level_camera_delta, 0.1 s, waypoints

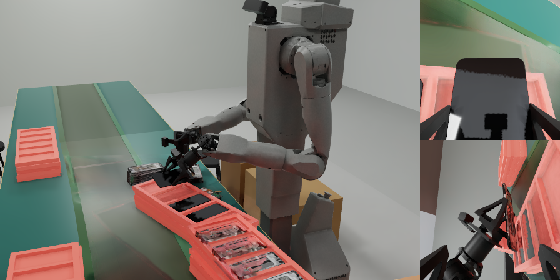R -153 730 1868, -28 0 -96, 0 100 -1, 89. L -167 772 1663, -75 61 -25, -54 -35 77, 77. Camera 943, 0 34 94, 100 0 0

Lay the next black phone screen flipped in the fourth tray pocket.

R499501500501500500501 L498503499492497496488
